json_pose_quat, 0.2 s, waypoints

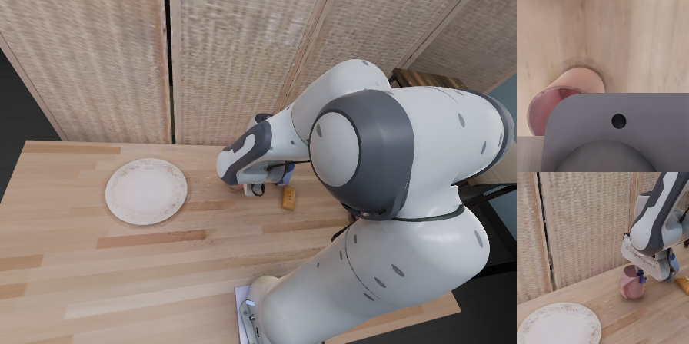R 402 50 93, 0 0 -100, -100 -1 0, 4. Camera -1 251 804, 49 -30 -82, -16 -95 26
{"arm": {"position": [0.402, 0.050, 0.093], "rotation": [0.000, -0.712, 0.703, 0.002], "gripper": 0.004}}

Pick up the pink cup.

{"arm": {"position": [0.402, 0.051, 0.093], "rotation": [0.003, -0.710, 0.705, 0.000], "gripper": 0.034}}
